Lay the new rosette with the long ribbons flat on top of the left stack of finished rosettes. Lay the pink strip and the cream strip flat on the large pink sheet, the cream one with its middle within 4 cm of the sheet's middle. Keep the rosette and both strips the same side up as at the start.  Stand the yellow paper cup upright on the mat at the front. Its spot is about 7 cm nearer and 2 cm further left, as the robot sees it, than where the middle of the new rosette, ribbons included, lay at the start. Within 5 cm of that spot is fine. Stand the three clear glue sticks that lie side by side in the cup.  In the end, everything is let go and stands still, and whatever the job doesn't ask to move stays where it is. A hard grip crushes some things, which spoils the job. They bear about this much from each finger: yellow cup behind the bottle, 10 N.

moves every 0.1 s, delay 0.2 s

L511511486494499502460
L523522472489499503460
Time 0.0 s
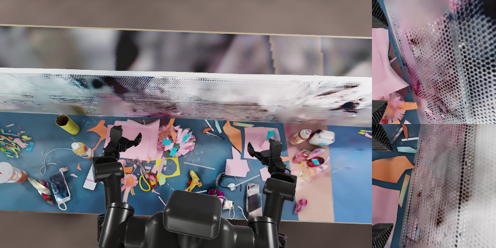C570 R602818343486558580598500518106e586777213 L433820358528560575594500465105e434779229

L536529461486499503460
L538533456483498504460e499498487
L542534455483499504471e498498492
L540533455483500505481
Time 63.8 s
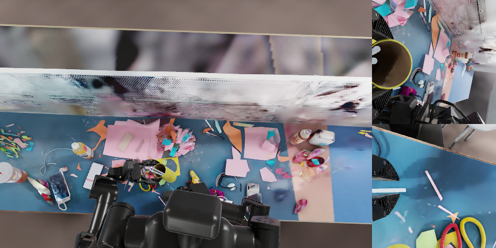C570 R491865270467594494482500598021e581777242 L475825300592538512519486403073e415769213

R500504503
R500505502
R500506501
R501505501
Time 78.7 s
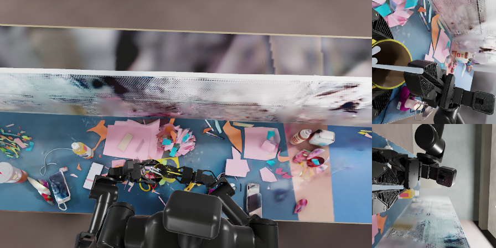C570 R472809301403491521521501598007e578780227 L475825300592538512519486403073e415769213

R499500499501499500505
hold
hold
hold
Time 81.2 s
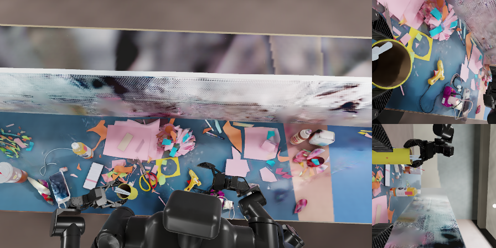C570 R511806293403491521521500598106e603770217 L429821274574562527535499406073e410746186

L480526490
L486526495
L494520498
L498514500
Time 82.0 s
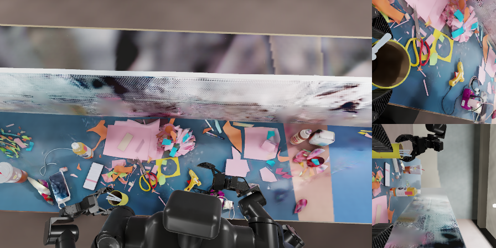C570 R511806293403491521521500598106e603770217 L417834268570566528537500407085e409749190

hold
hold
hold
hold
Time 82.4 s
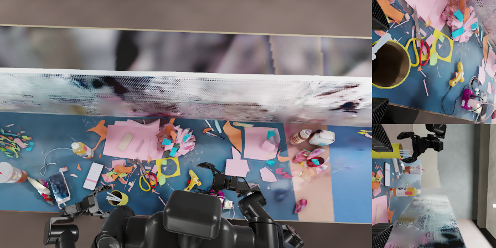C570 R511806293403491521521500598106e603770217 L417834268570566528537500407100e408748189

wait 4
L489490495500500500505
L478480490500500500505
L469472487
L468469486
L470463487
L472459488
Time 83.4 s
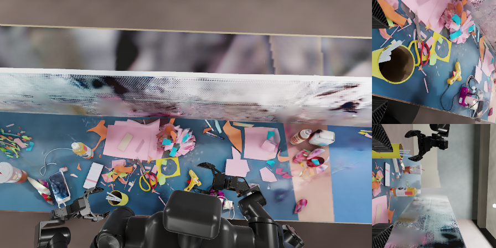C570 R511806293403491521521500598106e603770217 L407823264571565528537500407105e406743188

L479466491
L485475493
L493487496
L496496499
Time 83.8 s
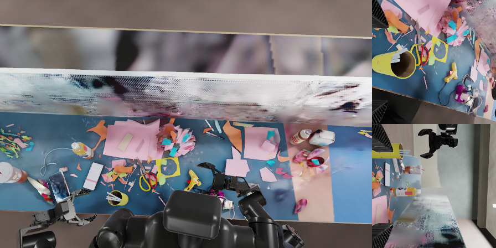C570 R511806293403491521521500598106e603770217 L399810260570565528537500407105e403736185

hold
hold
hold
hold
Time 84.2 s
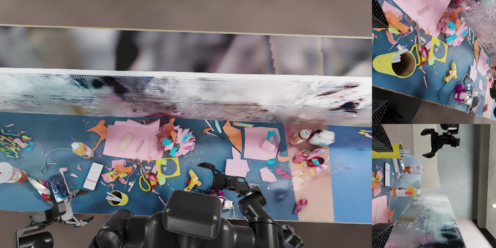C570 R511806293403491521521500598106e603770217 L398809260570565528537500407105e403735185

hold
hold
hold
hold
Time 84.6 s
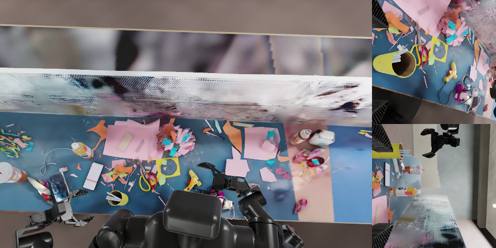C570 R511806293403491521521500598106e603770217 L398809260570566528537500407105e403735185

hold
hold
hold
hold
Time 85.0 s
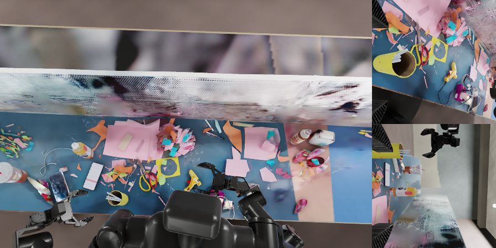C570 R511806293403491521521500598106e603770217 L398809260570566528537500407105e403735185

hold
hold
hold
hold
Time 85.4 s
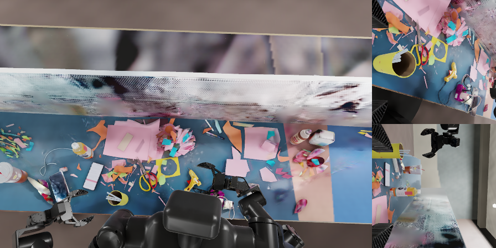C570 R511806293403491521521500598106e603770217 L398809260570566528537500407105e403735185

done
